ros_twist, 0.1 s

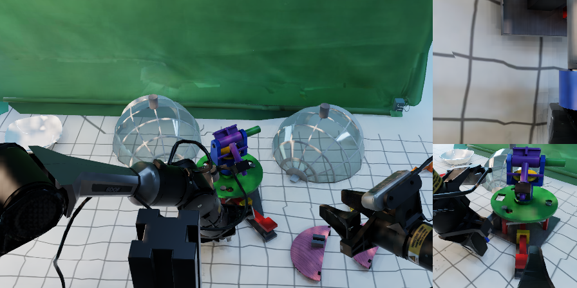R 284 -193 174, 71 66 -26, 68 -73 -1, 43. L 338 -11 28, 38 -20 -90, 14 -95 27, 13. Camera -228 -36 718, 76 5 -64, 6 -100 0

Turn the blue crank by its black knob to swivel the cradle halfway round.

right_twist: {linear: {x: 0.000, y: 0.000, z: 0.000}, angular: {x: 0.00, y: 0.00, z: 0.00}}
right_gripper: {position: 0.042}
left_twist: {linear: {x: -0.017, y: 0.076, z: 0.020}, angular: {x: 0.00, y: 0.00, z: 0.00}}
left_gripper: {position: 0.010}
